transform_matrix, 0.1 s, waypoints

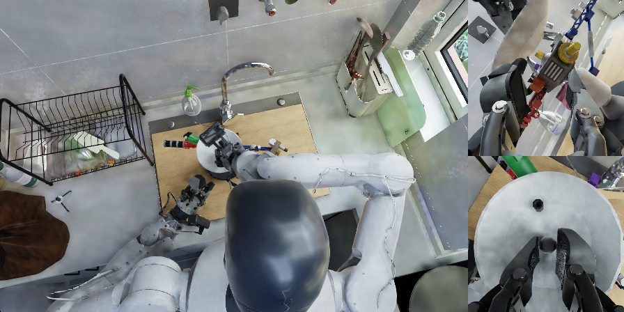R 401 108 274, 52 48 -70, 68 -73 0, 16. L 312 153 206, 72 -64 28, -18 -55 -81, 36. Camera 50 48 1243, 32 1 -95, 1 -100 -1
right matrix: 0.517 0.681 0.519 0.401 0.479 -0.732 0.484 0.108 0.709 -0.001 -0.705 0.274; gripper: 0.016
left matrix: -0.675 -0.182 0.715 0.312 -0.530 -0.554 -0.641 0.153 0.513 -0.812 0.278 0.206; gripper: 0.036

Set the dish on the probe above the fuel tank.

right matrix: 0.518 0.679 0.520 0.421 0.479 -0.734 0.482 0.105 0.709 0.000 -0.705 0.275; gripper: 0.000
left matrix: -0.676 -0.182 0.714 0.311 -0.530 -0.553 -0.643 0.152 0.512 -0.813 0.277 0.205; gripper: 0.037
